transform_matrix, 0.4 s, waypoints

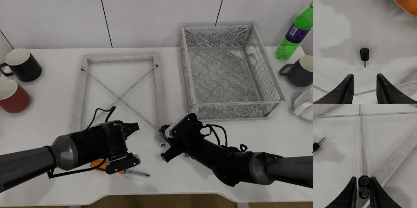R 295 -30 67, 63 60 -49, 68 -73 -1, 13. L 293 125 63, 47 16 -87, -31 95 1, 25. Camera 20 4 643, 54 -1 -84, -3 -100 0
right matrix: 0.365 0.683 0.633 0.295 0.333 -0.731 0.596 -0.030 0.870 -0.007 -0.494 0.067; gripper: 0.013
left matrix: -0.826 -0.311 0.471 0.293 -0.264 0.950 0.164 0.125 -0.499 0.011 -0.867 0.063; gripper: 0.025

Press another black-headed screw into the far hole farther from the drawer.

right matrix: 0.365 0.687 0.628 0.294 0.341 -0.726 0.597 -0.032 0.866 -0.004 -0.499 0.046; gripper: 0.000
left matrix: -0.826 -0.312 0.469 0.300 -0.264 0.950 0.167 0.126 -0.498 0.014 -0.867 0.021; gripper: 0.026
